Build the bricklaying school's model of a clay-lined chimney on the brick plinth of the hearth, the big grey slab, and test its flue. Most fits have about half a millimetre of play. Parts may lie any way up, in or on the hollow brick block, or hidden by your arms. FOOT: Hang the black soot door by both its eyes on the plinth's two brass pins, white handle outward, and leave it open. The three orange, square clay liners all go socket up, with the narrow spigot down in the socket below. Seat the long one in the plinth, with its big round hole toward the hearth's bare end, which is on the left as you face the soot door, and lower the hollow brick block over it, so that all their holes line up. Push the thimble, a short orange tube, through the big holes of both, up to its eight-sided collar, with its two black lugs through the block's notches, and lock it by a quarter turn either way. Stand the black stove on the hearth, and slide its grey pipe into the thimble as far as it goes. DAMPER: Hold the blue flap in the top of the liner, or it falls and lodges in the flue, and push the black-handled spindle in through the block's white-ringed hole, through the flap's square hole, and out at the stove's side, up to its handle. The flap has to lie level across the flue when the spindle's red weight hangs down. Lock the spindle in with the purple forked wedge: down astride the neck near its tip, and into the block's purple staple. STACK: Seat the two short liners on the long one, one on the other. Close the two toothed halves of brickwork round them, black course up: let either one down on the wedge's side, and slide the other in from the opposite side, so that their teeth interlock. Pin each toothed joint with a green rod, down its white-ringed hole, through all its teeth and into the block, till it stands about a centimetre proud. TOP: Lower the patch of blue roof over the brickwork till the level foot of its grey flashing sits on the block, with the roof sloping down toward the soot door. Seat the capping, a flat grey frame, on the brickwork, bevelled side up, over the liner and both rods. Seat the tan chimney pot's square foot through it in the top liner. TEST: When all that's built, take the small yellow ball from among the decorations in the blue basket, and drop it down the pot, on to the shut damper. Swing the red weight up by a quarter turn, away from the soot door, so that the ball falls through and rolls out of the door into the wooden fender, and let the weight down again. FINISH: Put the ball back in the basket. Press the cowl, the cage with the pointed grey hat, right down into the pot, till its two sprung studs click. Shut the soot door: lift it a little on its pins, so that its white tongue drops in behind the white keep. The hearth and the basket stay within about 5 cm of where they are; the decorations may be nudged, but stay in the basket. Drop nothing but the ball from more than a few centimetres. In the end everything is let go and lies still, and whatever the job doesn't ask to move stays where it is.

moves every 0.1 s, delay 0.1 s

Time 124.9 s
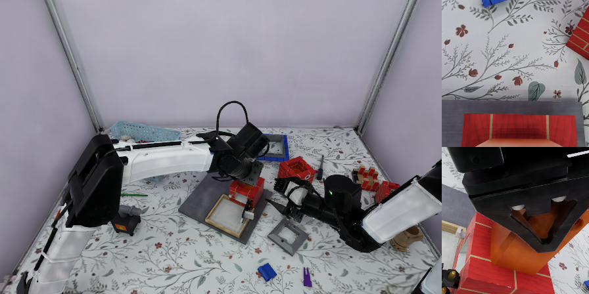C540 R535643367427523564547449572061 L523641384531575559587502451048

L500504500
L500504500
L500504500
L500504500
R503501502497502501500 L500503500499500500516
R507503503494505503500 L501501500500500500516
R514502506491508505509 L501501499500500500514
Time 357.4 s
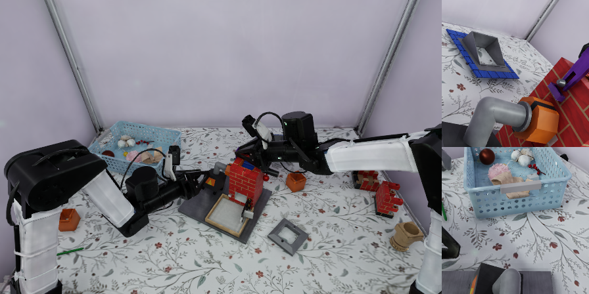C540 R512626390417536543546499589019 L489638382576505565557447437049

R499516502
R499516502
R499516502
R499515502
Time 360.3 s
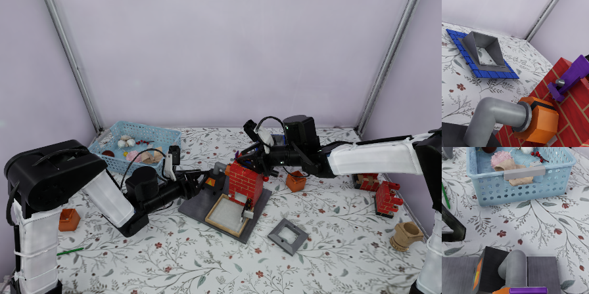C540 R515628386419541541546501589035 L489638382576505565557447437049

R549461484498510498511
R550456486500512498509
R543458491502512499506
R545460494502514499510
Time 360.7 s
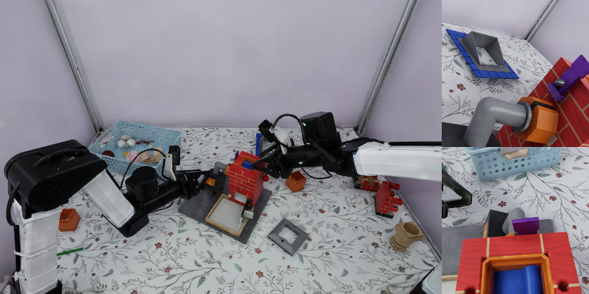C540 R526624379424549543551505586046 L489638382576505565557447437049

R548465495502516499509
R546470495501516499506
R550470497501519499510
R552472500502521499510
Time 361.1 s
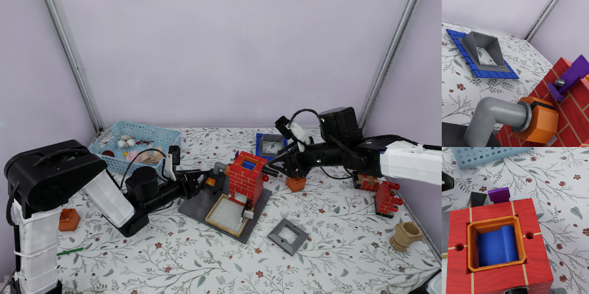C540 R537620376432554550561504579057 L489638382576505565557447437049

R542476502502517500506
R540483506501517499509
R537488510500517498509
R537496513498518497514
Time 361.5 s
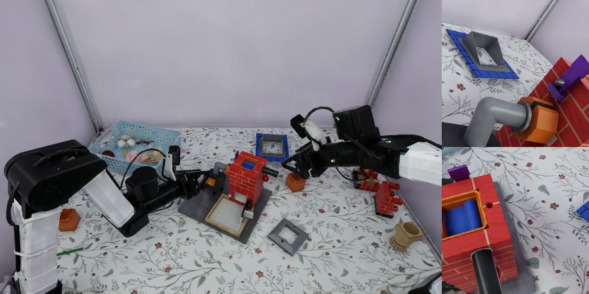C540 R547620376443560556572503570070 L489638382576505565557447437049

R537499516497518496508
R533504518496517496509
R530510520495516495500
R527511521494515495500
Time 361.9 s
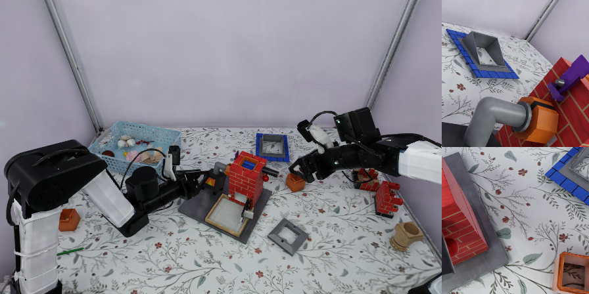C540 R555628378456570557580503559083 L489638382576505565557447437049

R525508522495514495500
R524507524495514495500
R522507524496513495500
R518497521499510497500
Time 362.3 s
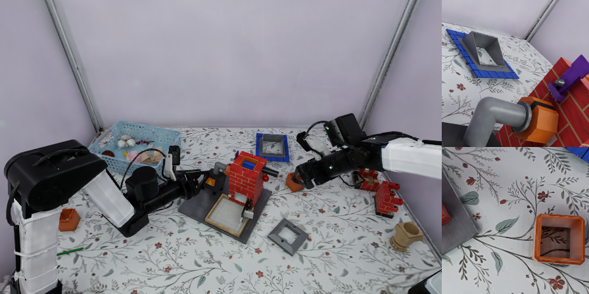C540 R561641380469581549586502551084 L489638382576505565557447437049

R514495521501509498500
R512491523503508500500
R510491526504508500500
R509487523505507501500
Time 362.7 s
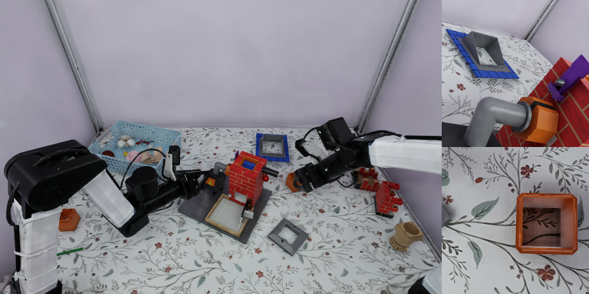C540 R564648382476587543588501547084 L489638382576505565557447437049

R507485522506506502500
R506481523508506503500
R505482524508505503500
R505482525508505503500
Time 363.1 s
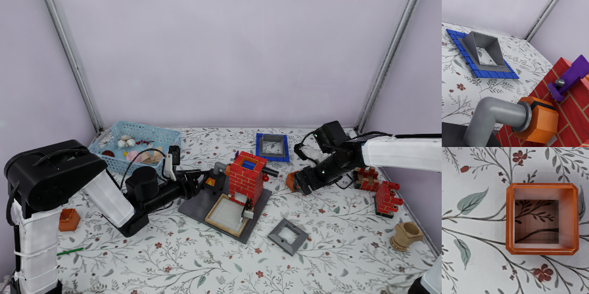C540 R565653382479589540589501546084 L489638382576505565557447437049

R504480526509505503500
R503478526509505504500
R503478526510505504500
R502477525510505504500
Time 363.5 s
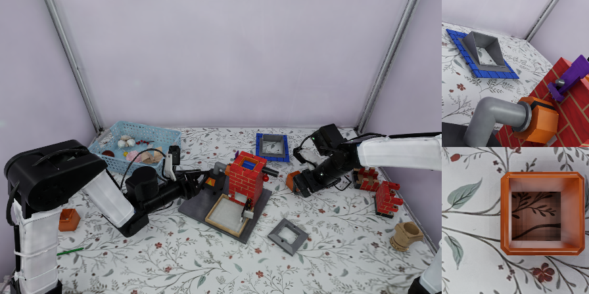C540 R565656382480591537589501545084 L489638382576505565557447437049

R503475525510505504500
R503474525510505504500
R503472525511504504500
R503472524511504504500
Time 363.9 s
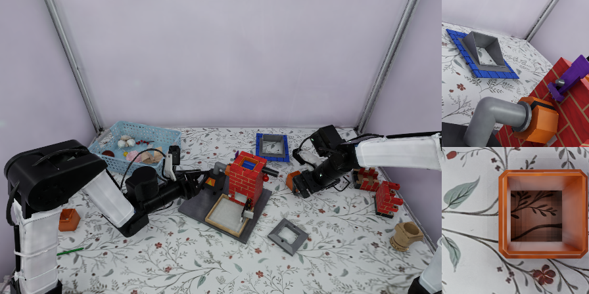C540 R565658382481591536589501545084 L489638382576505565557447437049

R503471524511504504500
R503471524511504504500
R502473522510504504500
R500478516508503503500
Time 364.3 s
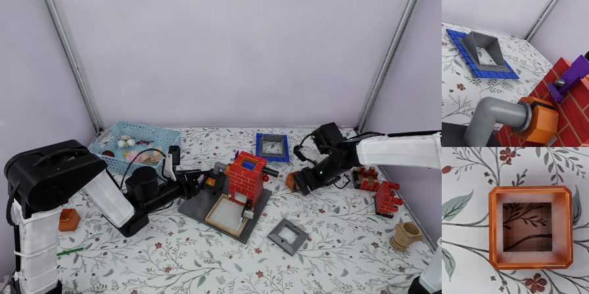C540 R566655386481590540590500543084 L489638382576505565557447437049

R499484507505502502500
R499489502503501502500
R499493500
R499498499
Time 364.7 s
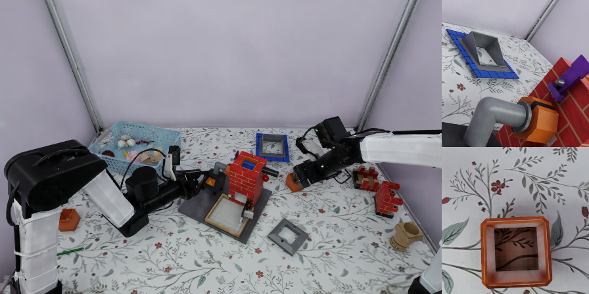C540 R566651389480587546591500541084 L489638382576505565557447437049

R500502499
R500503498
R500503499
R500503499
R500503498
R500503498
R500503499
R500503499
R500503499
R498504504501498500500
R495505509503498501500
R494513513503498501500
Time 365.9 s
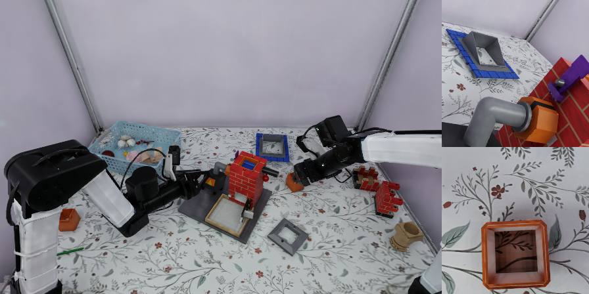C540 R566650389479586547591500541084 L489638382576505565557447437049

R493523515
R493531515
R493530514
R494522511
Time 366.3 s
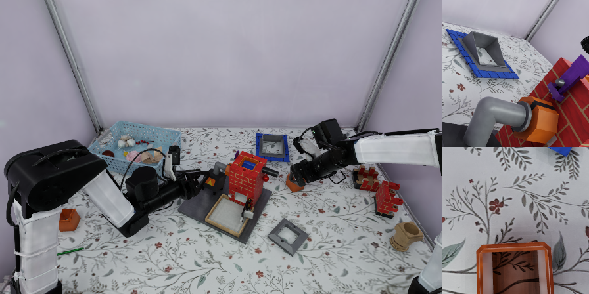C540 R564655393478585548591500541084 L489638382576505565557447437049

R494517509501498499500
R494514508
R495515507
R495515506499498499500
